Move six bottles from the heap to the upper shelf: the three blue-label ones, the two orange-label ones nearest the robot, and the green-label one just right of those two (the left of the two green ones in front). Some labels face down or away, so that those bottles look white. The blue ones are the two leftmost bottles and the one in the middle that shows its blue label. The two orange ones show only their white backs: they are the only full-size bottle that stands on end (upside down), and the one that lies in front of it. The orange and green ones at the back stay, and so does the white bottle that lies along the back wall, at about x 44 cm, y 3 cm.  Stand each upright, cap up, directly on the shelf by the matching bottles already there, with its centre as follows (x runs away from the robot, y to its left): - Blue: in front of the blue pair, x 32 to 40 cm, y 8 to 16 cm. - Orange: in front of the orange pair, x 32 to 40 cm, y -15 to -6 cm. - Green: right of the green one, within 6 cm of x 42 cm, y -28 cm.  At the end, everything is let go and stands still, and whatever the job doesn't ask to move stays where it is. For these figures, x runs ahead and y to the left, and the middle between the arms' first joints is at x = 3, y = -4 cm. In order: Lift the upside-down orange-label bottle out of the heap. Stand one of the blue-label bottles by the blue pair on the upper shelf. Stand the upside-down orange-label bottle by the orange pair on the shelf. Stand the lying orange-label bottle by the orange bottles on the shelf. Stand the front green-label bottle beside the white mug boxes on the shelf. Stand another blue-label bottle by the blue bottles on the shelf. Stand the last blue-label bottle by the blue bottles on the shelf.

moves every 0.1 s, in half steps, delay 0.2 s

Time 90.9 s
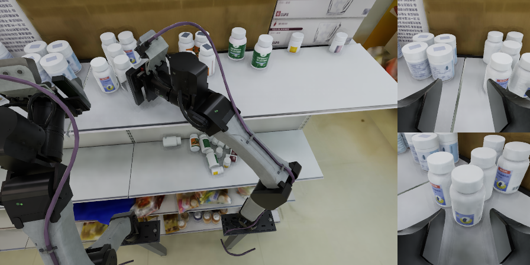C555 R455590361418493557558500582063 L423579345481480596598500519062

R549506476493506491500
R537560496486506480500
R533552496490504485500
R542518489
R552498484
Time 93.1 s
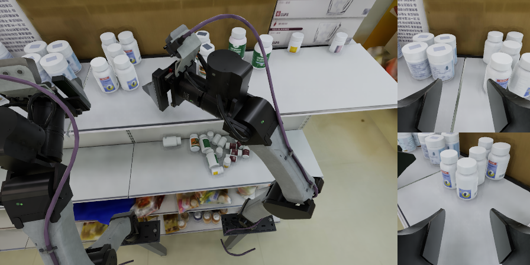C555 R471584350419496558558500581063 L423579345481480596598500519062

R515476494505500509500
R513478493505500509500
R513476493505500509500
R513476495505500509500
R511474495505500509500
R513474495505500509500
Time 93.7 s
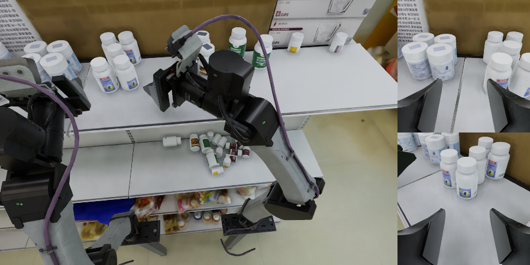C555 R472584349419496558558500581063 L423579345481480596598500519062

R513474495505500509500
R511474495505500509500
R511474493505500509500
R511474493505500509500
R511474493505500509500
R511474493505500509500
R511474493505500509500
R511474493505500509500
R511476495505500509500
R508480497503500506500
R504488498
R500496500
hold
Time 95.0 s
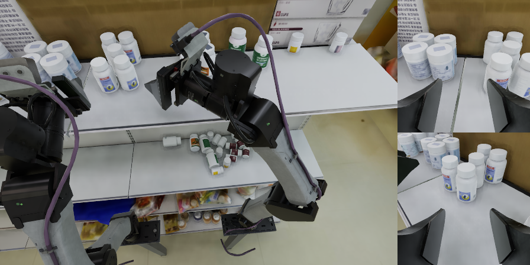C555 R473581349419492558558500581063 L423579345481480596598500519062

done
